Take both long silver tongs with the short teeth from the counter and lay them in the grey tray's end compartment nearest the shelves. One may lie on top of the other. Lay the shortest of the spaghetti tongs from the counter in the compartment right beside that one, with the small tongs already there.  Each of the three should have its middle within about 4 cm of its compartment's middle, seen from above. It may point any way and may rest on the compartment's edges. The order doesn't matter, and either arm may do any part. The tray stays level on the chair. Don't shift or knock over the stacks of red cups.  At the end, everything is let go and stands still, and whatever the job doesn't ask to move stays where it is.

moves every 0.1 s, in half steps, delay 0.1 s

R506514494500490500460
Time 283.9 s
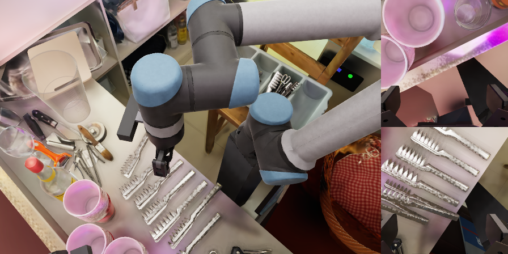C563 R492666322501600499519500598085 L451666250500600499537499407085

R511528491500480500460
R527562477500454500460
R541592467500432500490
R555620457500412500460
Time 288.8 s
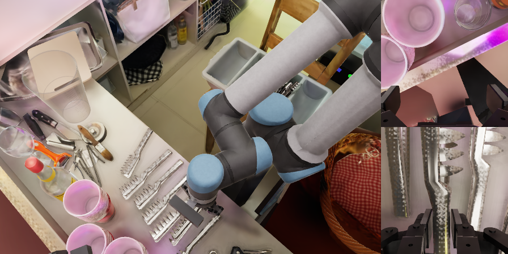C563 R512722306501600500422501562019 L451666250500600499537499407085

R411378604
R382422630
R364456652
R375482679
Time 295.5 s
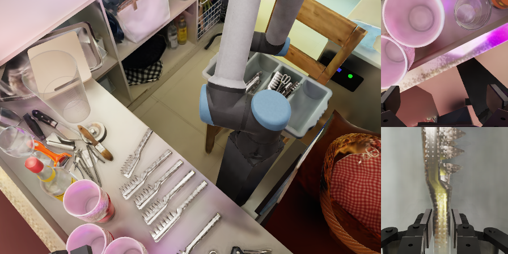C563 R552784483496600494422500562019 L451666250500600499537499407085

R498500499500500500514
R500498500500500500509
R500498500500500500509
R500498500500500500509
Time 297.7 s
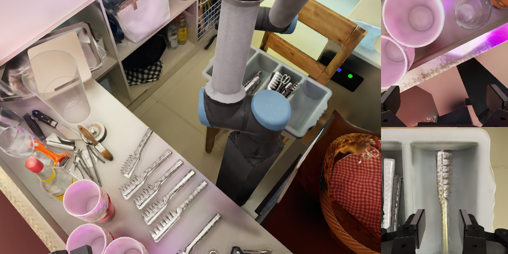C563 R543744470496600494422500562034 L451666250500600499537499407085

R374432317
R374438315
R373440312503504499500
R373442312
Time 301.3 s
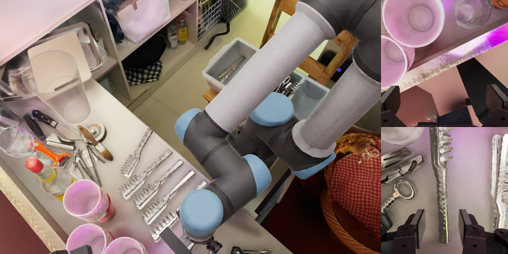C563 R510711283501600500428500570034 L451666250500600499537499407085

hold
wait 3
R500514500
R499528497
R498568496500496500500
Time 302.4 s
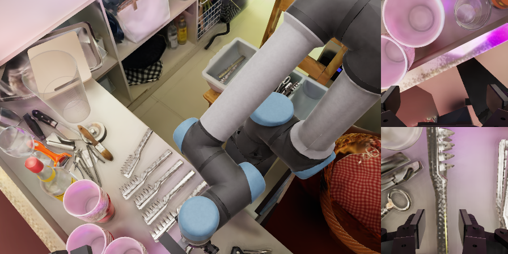C563 R508721281500600500428500569034 L451666250500600499537499407085

R506592502
R506562502
R506540502
R505522503500498500466
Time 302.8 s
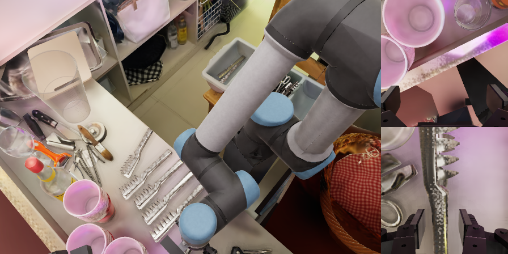C563 R508732281500600500427500569034 L451666250500600499537499407085

R507514504500498500466
R507508504500498500466
R507506504
R505504503501500498475
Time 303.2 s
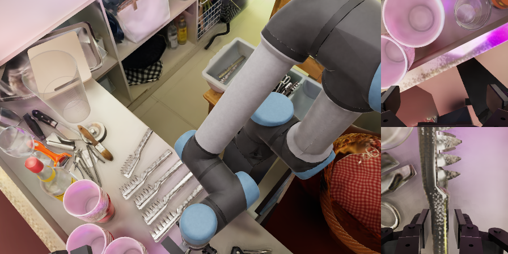C563 R508734281500600499427500568022 L451666250500600499537499407085

R503504502501500498481
R502502501501500498481
R502502501501500498481
hold
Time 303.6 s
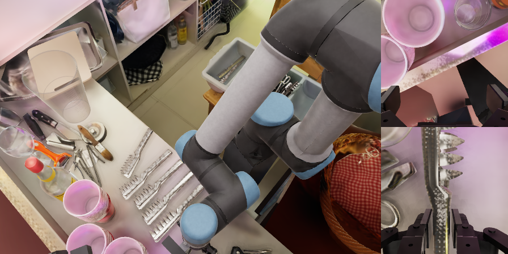C563 R509735282500600500427500568019 L451666250500600499537499407085

hold
R500480500
R498462499
R507418507
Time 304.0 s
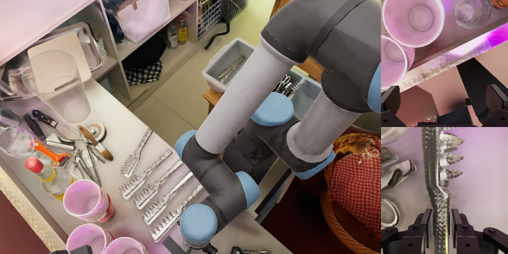C563 R509734282501600500427501568019 L451666250500600499537499407085

R515380517
R515352549
R515336578
R488360622
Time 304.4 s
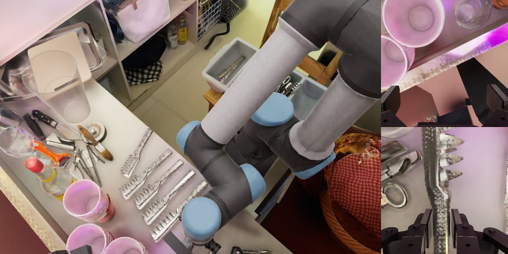C563 R511723284501600501427501568019 L451666250500600499537499407085

R463392656
R436430681
R421460697
R413480706
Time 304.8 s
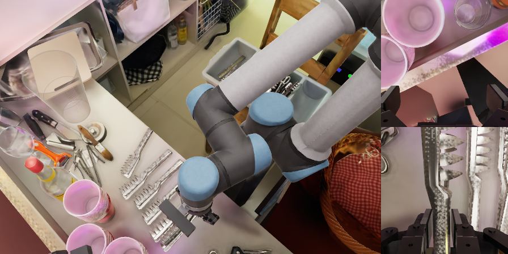C563 R508709301501600500427501568019 L451666250500600499537499407085

R409490711
R411496715498500503490
R416500718495500504490
R426504722493498503490
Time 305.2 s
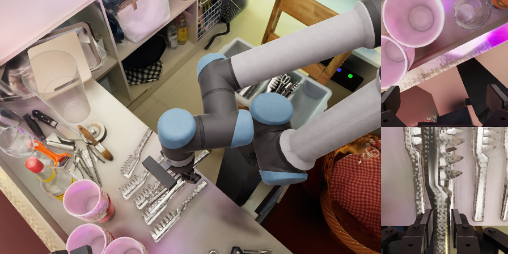C563 R497707326501600500427501568019 L451666250500600499537499407085

R436506725491498503490
R453510728488496504490
R467514728486496503490
R496520729483496503490
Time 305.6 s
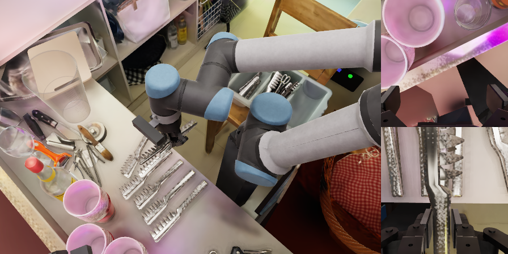C563 R488708352500600496426503567019 L451666250500600499537499407085

R519528727482496505490
R547538721481496504490
R567546716479496506490
R587554708478494504490
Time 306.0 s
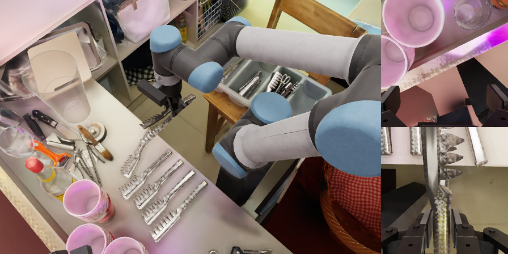C563 R489711379500599488424507565019 L451666250500600499537499407085

R599558701478494504490
R611564694478494504490
R617566689478494504490
R622568688481494504490
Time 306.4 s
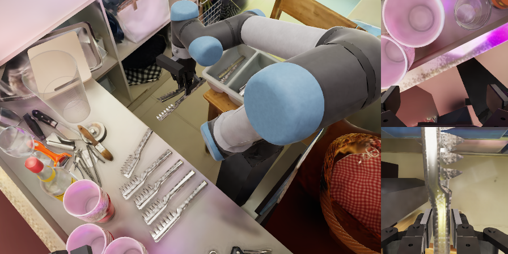C563 R500718403499598479423513562019 L451666250500600499537499407085

R628568687481496504490
R632570684483496503490
R635572684483496503490
R637574683486496503490
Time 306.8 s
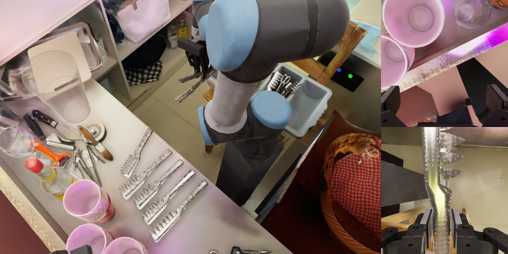C563 R514727425498595470421517559019 L451666250500600499537499407085

R638574682489496502490
R638576682492496502490
R640576680493498500490
R635572672
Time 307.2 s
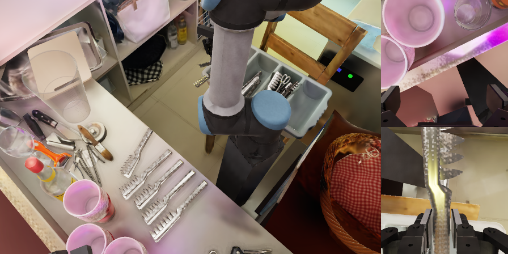C563 R530736446497593464420519556019 L451666250500600499537499407085

R629570663
R608556637
R587546611
R560530576
